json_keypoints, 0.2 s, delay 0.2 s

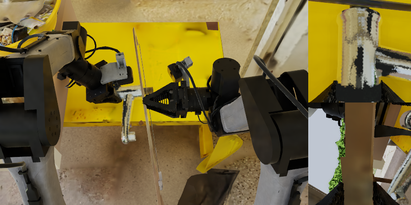R 324 24 113, -2 100 -5, 21 -4 -98, 33. L 402 115 25, 4 -51 -86, -99 -11 2, 42. Camera -9 8 709, 49 0 -87, -1 -100 -1
{"right": {"points": [326.0, -96.3, 118.6, 318.3, 24.6, 138.9, 329.2, 22.4, 87.3]}, "left": {"points": [397.2, 176.4, 127.7, 371.2, 111.5, 25.4, 432.7, 118.5, 24.0]}}

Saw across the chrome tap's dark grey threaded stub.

{"right": {"points": [301.0, -103.7, 86.5, 302.2, 16.7, 86.7, 302.8, 15.0, 66.8]}, "left": {"points": [397.5, 176.2, 124.5, 392.3, 116.1, 20.3, 412.2, 117.9, 20.2]}}
